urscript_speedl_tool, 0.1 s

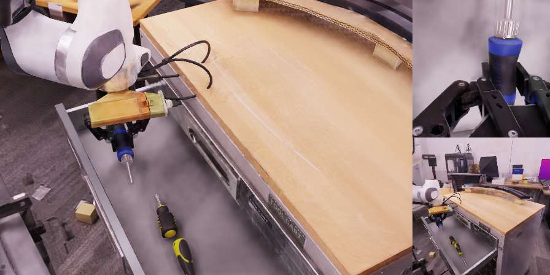R -175 703 738, -2 100 1, -95 -2 -32, 33. Camera 539, 0 68 73, 100 0 0

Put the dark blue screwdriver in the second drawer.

speedl(in_tool([-0.003, 0.003, 0.029, -0.02, 0.04, -0.04]), a=5)
rq_move(254)
